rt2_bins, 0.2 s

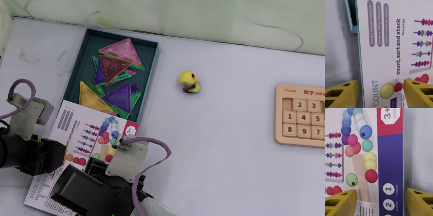R 209 113 38, 55 21 -81, -14 -93 -33, 51. L 239 240 40, 33 -42 -85, -25 -90 35, 48. Camera 56 -2 817, 35 4 -94, 11 -99 0

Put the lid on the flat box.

0 128 129 127 127 128 128 115 128 127 127 128 128 128 126
